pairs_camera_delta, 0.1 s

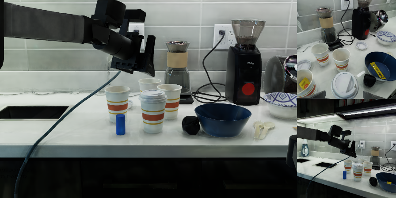R -21 -76 865, 52 13 84, 83 16 -54, 74. Camera 374, 0 -96 -28

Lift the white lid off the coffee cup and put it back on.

position x=-2 y=+2 z=-3 rotation rx=-0.3 ry=+0.1 rz=-0.2
